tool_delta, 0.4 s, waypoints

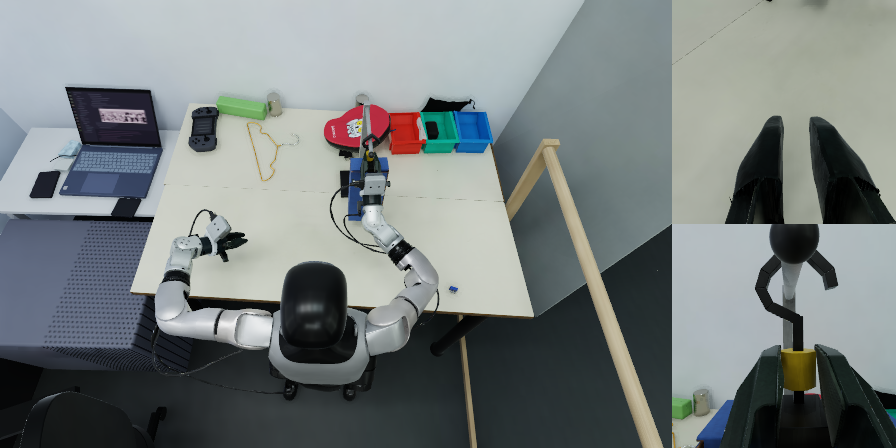R 94 755 633, -3 -40 91, 100 0 4, 19. L -262 943 489, 72 51 47, 56 -2 -83, 14. Camera 1072, 1 87 49, 100 -1 0

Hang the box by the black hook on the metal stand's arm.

R493498503501502500485 L501500500500500500501
